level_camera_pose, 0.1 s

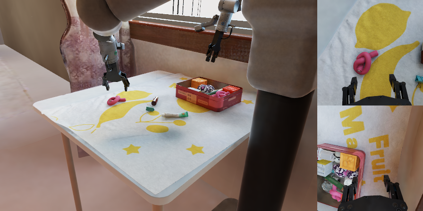R 257 241 1134, -26 96 -9, 59 23 77, 56. L -171 303 884, 3 93 38, 100 1 -10, 68. Camera 384, 0 40 92, 100 0 0
R564560533474596491559523577056 L457576471503593538600501490068

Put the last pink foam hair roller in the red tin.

R564560533474596491559524577056 L455577471502592539600500495068
